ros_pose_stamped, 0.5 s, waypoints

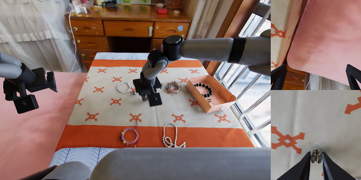R 409 13 22, -1 0 -100, -23 97 1, 18. L 361 400 106, 23 10 -97, -43 90 -1, 89. Base. Camera 65 61 438, 69 -1 -73, -1 -100 0
right_pose: {position: {x: 0.4087, y: 0.0129, z: 0.0217}, orientation: {x: 0.114, y: -0.993, z: -0.003, w: 0.006}}
right_gripper: {position: 0.0176}
left_pose: {position: {x: 0.3615, y: 0.3998, z: 0.1056}, orientation: {x: -0.220, y: 0.967, z: 0.024, w: 0.123}}
left_gripper: {position: 0.0891}
base: {forward: 0.0000, left: 0.0000, turn_left: 0.000}

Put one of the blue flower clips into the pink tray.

right_pose: {position: {x: 0.4127, y: 0.0135, z: 0.0640}, orientation: {x: 0.115, y: -0.993, z: -0.002, w: -0.002}}
right_gripper: {position: 0.0122}
left_pose: {position: {x: 0.3613, y: 0.3995, z: 0.1059}, orientation: {x: -0.218, y: 0.968, z: 0.020, w: 0.126}}
base: {forward: -0.0007, left: 0.0003, turn_left: 0.000}
